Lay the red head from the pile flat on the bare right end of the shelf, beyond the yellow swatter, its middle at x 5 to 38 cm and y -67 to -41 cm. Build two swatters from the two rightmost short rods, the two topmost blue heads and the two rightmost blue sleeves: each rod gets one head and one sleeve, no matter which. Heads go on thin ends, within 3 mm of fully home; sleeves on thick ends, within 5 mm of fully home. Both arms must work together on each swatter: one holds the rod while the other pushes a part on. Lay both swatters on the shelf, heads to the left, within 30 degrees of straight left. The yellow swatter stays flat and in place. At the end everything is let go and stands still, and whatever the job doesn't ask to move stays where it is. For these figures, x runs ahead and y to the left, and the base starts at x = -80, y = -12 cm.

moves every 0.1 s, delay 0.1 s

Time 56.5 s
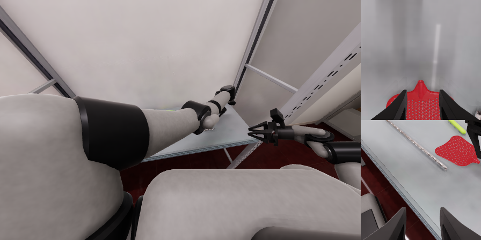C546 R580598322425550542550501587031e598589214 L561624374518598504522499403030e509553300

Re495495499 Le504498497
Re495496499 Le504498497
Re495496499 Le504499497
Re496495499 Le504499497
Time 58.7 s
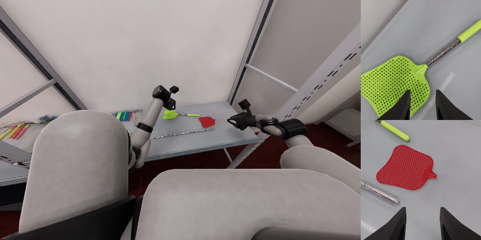C546 R569608354452557567582502557031e601593238 L485611383538582543575500434024e452588284

R481502535500525499500
R476505523500527500500 L503498500
R473506515500529501500 L502498500
R474506510500528501500 L502499500
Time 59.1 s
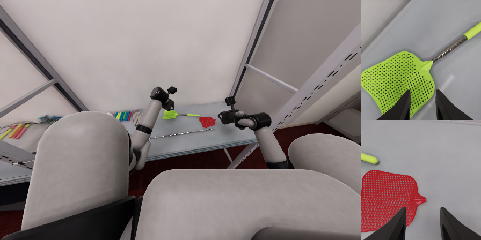C546 R561612366481560578597500523031e585602252 L484612383538582544576500435024e452589283

R475507508499525502500 L501498501
R483505505499518502500
R486506502499511503500
R495504500499506501500
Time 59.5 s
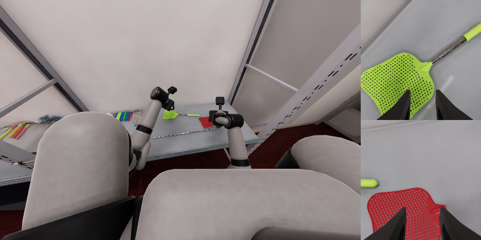C546 R552614369505559580600500493031e559609256 L484612383538581544576499435024e452589283

R499503500
hold
hold
hold
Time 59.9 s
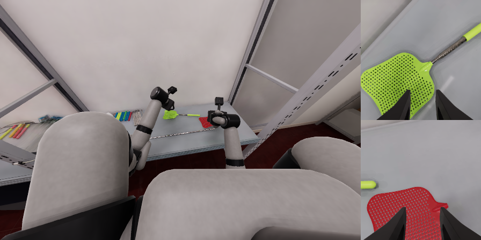C546 R552615369508560580599501490031e554609256 L484611383539581544576499435024e452589283

hold
B500505505
B499510510
B498515514
B498518515
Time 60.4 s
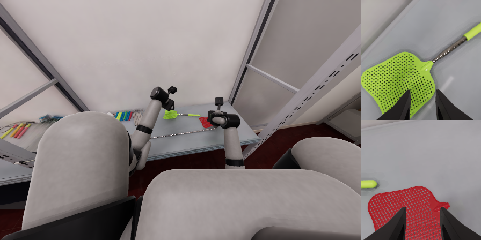C546 R551615370509560579599501489031e552609257 L484611385539581544575499434024e450589285

B498519516
B498519516
B498519516
B498519516
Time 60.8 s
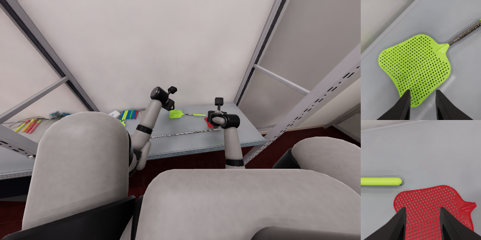C546 R552616374507560579600501490031e555610261 L484612387538581544576499435024e453590287

B498519516
B498519516
B498519516
B498519516
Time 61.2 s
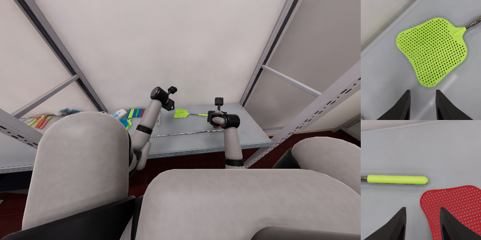C546 R555616374508560579599501489030e556610261 L487612388539581544576499435024e455590288

B498519516
B498519516
B498519516
B497519516
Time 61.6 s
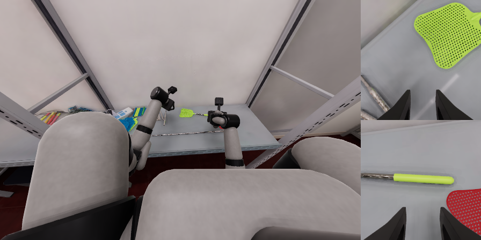C546 R551613371507560579600501490030e553607259 L483609385538581544576499435024e452587285

B497519516
B497519516
B497519516
B497519516
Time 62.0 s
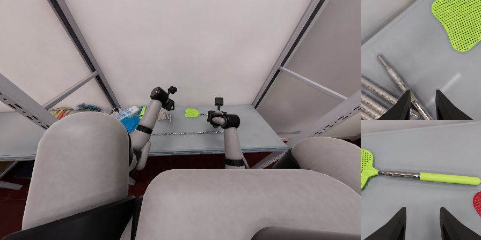C546 R552614373508560579599501490030e554608260 L484610387539581544576499435024e452588287

B497519516
B497519516
B497519516
B497519517
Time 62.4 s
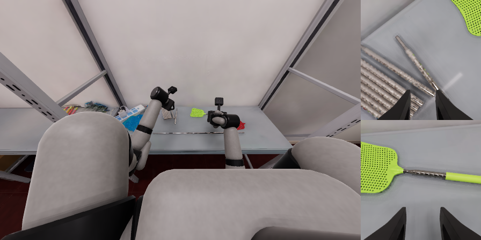C546 R555618372508560579599501490030e557612259 L488614385539581544576499435024e456592285

B497519516
B497519516
B497520516
B497520516
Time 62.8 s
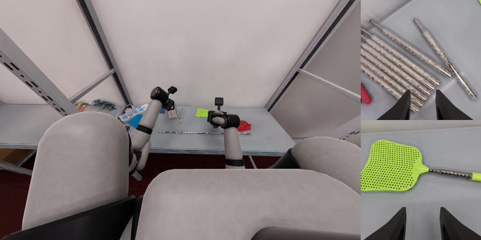C546 R550616373508560579599501490030e552610260 L483612386539581544576499435024e451590286

B497520516
B497519517
B497519516
B497519516
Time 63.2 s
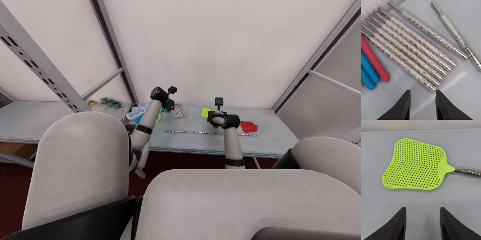C546 R553616374507560580600501491030e556610261 L485612386538581545577499436024e454590286

B497519516
B497519516
B497519516
B497519516
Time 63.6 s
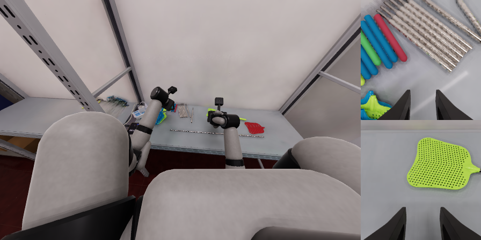C546 R555617371508560579599501490030e557611258 L488613385539581544576499435024e456592285

B497519516
B497519516
B497519516
B497519517
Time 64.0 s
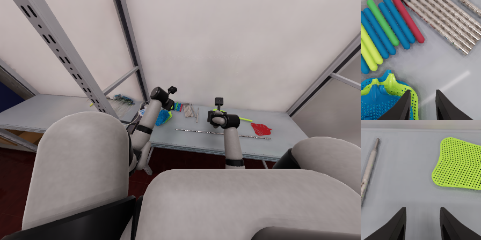C546 R553613375507560579600501490030e555607263 L486609389538581544576499435024e454587289

B497519516
B497519516
B497520516
B497520516
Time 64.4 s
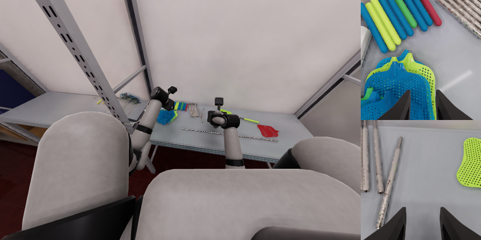C546 R551616372507560579600501490030e553610259 L483612385538581544576499435024e451590285

B497520516
B497519516
B498514511
B498509507
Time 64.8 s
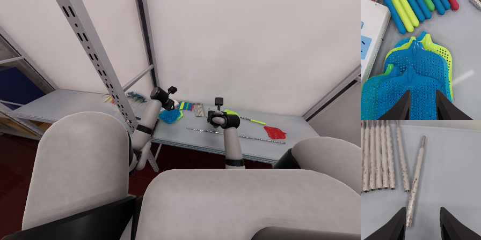C545 R552614373507560579600501490030e555608260 L484610386538581544576499435024e453588286

hold
hold
hold
hold
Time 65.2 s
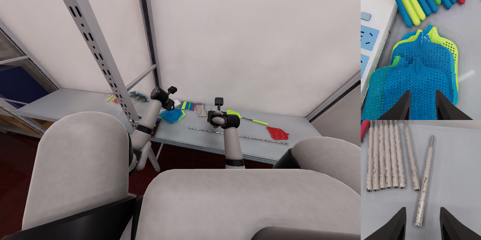C545 R553614373507560579599501490030e555608260 L485610386539581544576499435024e454588287

hold
R500500503 L502501502498500502500
R501502506500501500500 L504503505497500504500
R503504513501504500491 L508507511493500509500
R505503520502506499491e478495512 L510504517492500512500
R506505525501507500488e474492518 L512502520492500512495
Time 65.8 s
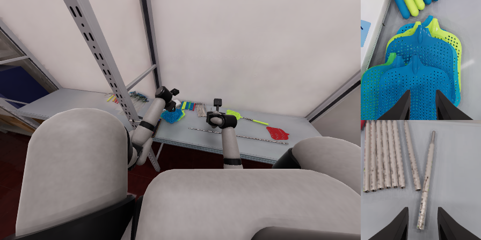C545 R553618375511561578599500487024e553607262 L487616388532588536576499435024e455583291

R504507529501507502493 L511503521493499511495
R505507528502506500492 L510506517495499508500
R506506526502506499500 L511507512498501505500
R507505519501505500500e479489515 L507505507
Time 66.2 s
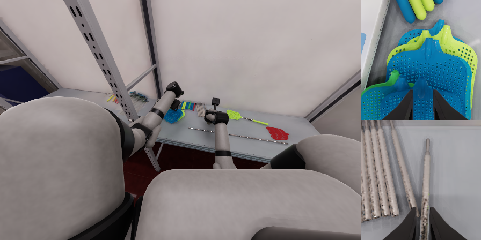C545 R554623385517561577598501479011e545604268 L490621394519594527577502436018e463573301

R507503515501503500500e478490511 L504503505
R500500511 L500499504
R501502506 L500498502
R502500503 L500497502
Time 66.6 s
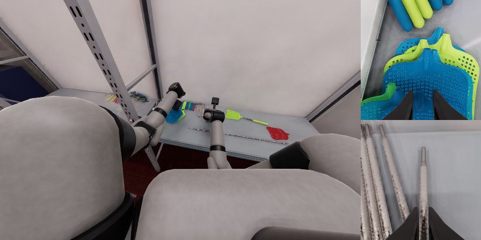C545 R556626390520561577597500475009e539602272 L492622395519595526576503435018e466572302

R502496503e492496501 L500496502
R501494503e492496501 L500496502
R500496501 L500498501
L500498501
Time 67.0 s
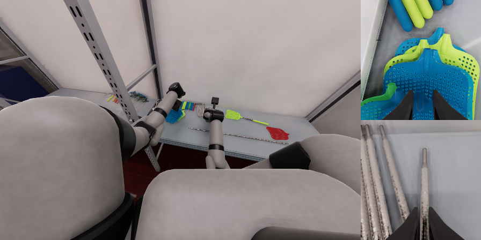C545 R556626391520561577597500475009e537601273 L492622395518595527576503435018e466572302

L500498501
R502498501 L500498500
R501499501
hold
R500498500
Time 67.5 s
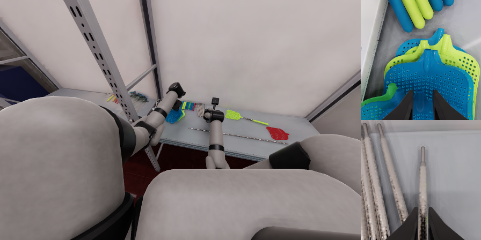C545 R556626391520561577597500475009e537601273 L492622395518595527576504435018e466572303

R500498500
hold
R500500500
R501502501
R501505501
R502506501e488496500
R500506500e486495500
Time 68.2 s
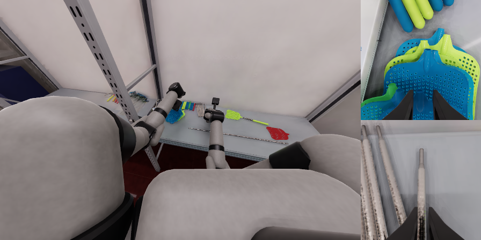C545 R557627391520560578597500475009e537601273 L492622395518595527576504435018e466572303

R498505499
R498502500
hold
hold
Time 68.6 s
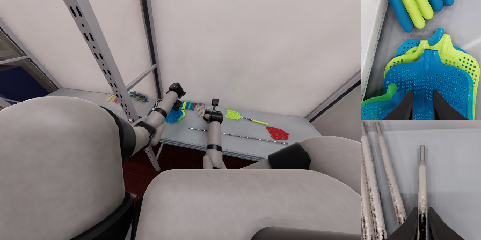C545 R557628391520560578597501475009e534600273 L492622395518595527576504435018e466572303

hold
R501500500
hold
R501499499
R502499499
R504499499
R505501498
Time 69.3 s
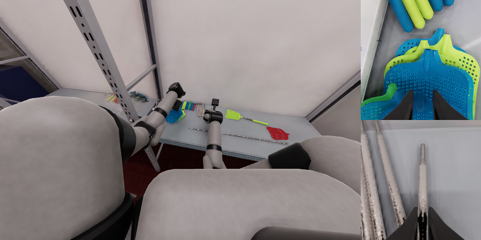C545 R557629391520560577597501475009e534600273 L492622395518595527576504435018e466572303

R506500498e497498499
R505499498e497498499
R504496498
R501494499
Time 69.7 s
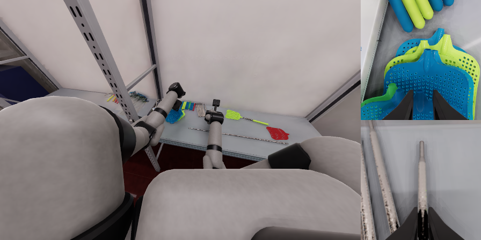C545 R559629391520561577597500475009e533600272 L492622395518595527576504435018e466572303

R500492499
R499491498
R497491496
R495492494
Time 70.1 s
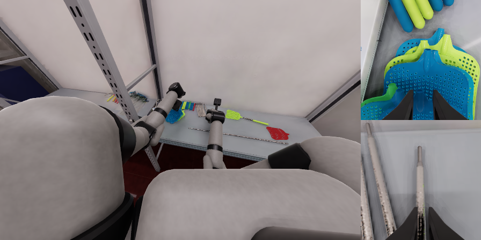C545 R560627390521560577597500474009e533600272 L492622395518595527576504435018e466572303

R495498491499500500505
R496501489499500500505
R497502490499500500505
R499501493
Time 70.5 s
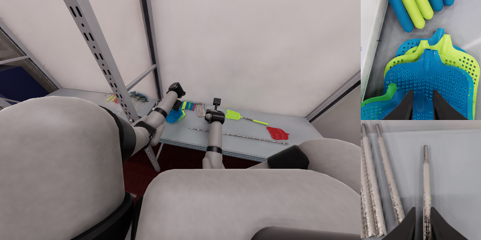C545 R558625388519560578597502475013e532601270 L492622395518595527576504435018e466572303

R499501496
R499499497
R500499498
R500499498
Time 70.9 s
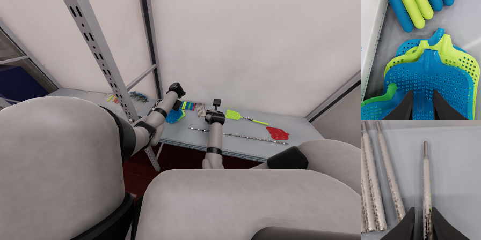C545 R557626387519560578597502475015e532601269 L492622395518595527576504435018e466572303

R500500498
hold
hold
hold
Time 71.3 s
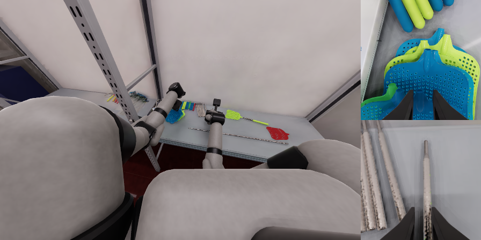C545 R557626387519560578597501475015e532602269 L492622395518595527576504435018e466572303

R501501499 L500499502501499501500
R502502499 L500500503501499502500
R503505498 L501501503501499503500
R503507498 L501502503501499503500
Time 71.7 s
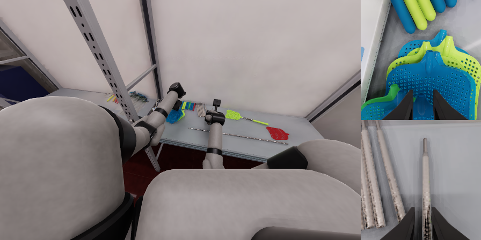C545 R557626386519561577597501475015e532602269 L492623396516595528576506436018e467572303

R502509499 L501501503
R503509500 L502501502
R501507501
R500506501
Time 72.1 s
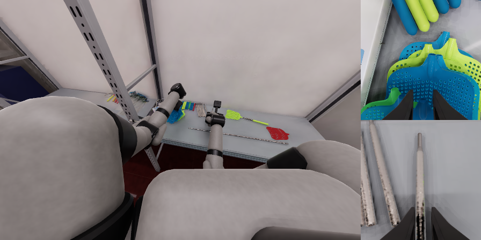C545 R559629386521560577597500474015e533602268 L492624396514595529577508436018e469572303

R500502501
hold
hold
hold
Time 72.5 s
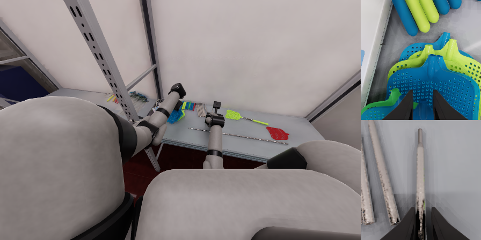C545 R559630385521560577597500474015e533602268 L492624397514595529577508436018e469572303

hold
hold
hold
hold
hold
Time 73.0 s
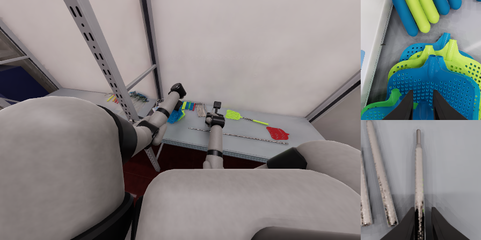C545 R559630386521560577597500474015e533602267 L492623397514595529577508436018e469572303

L499499499
L498499499
L498500498
L498500497
L497500498
L498501498
L499502497
L499502497
L499502497
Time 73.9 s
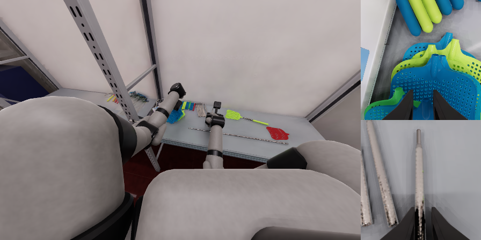C545 R559630386521560577597500474015e533602267 L491623397514594530577509436018e468572303

L499501498
hold
hold
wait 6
R500499500500499500492 L500499500500500500490
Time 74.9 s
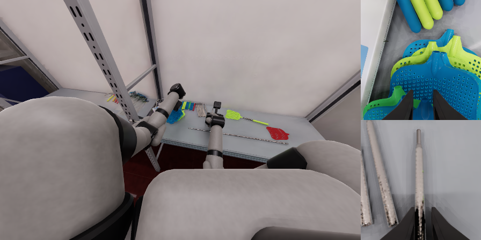C545 R559630386521560577597500474015e533602267 L491624396513595529577509437018e468572303

R500499500500499500492 L500499500500500500490
hold
hold
hold
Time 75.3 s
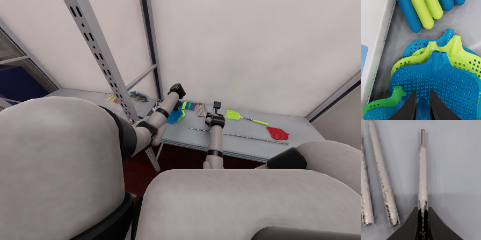C545 R559630386520560578597500475008e533602267 L491624396513595529577509437012e468572303

L500499500500500500504
R501499500500500500492 L501499500500500500490
R501499500500500500492
R501499500500500500493
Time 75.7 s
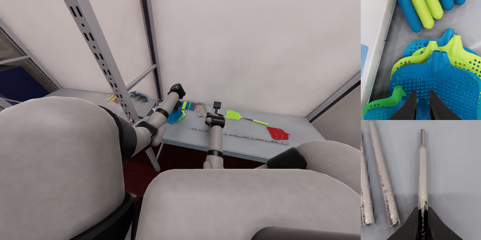C545 R559630386520560578597500475008e533603267 L491624396513595529577509436012e468572303

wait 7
R501496500500499500493 L499496500
R502492499500498500493 L499493499
R505486498499494500493 L500486498
R508481498500491500493 L498480498
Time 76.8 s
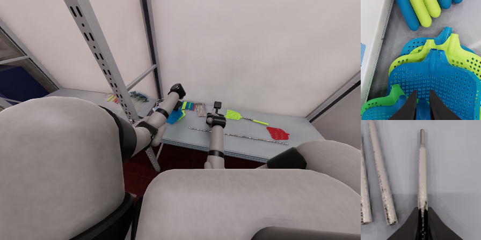C545 R560630385518561577597500478008e535603267 L491623395513595529577508437012e467572303

R509479500501491499493 L498480499
R507481501501492499493 L499479501
R501488502501495500493 L500487501
R498492502 L499493502
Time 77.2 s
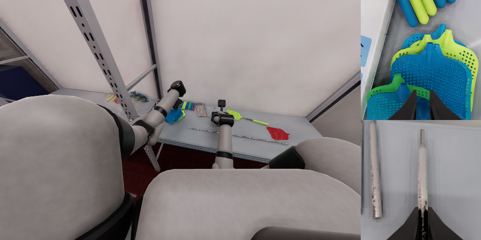C545 R565625384511561578599499487008e542605266 L491618394513595529577509437012e465571303

R494494502 L499496501
R494494502 L499496501
R494494502 L499496501
R494494502 L500496501
R495496502 L500496501
R496496502 L500496501
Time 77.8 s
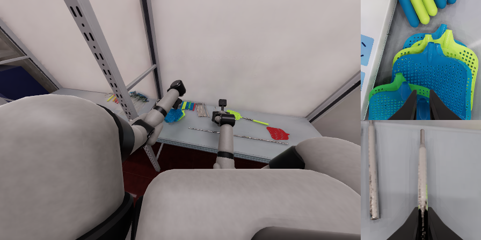C545 R565625384510561579599499488008e543605266 L491618394513595529577509437012e465570303

R497497501 L500497501
R498498501
R499498500
hold
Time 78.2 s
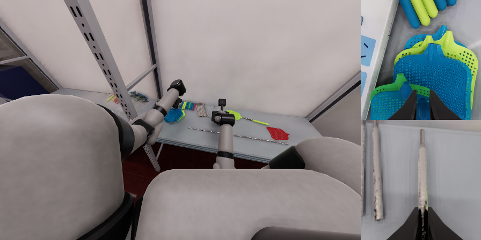C545 R564624384510561579599499489008e543605266 L491617395513595529577509437012e464570303

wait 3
R502495499500497500493 L501494499
R505491498500494500493 L501490497
R513481496501489499493 L504480495502502501490
R518475493502485497493 L505474493504504502490
R519470492505483491493 L508469492510509504490
